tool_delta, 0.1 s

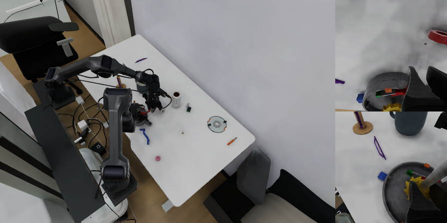R -177 1032 665, 4 64 77, 100 0 -5, 21. L -93 1062 709, -11 99 -13, 74 0 -67, 21. Camera 1095, 0 84 55, 100 0 0

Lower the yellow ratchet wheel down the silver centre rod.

R498499502500500500479 L493510501501500500501
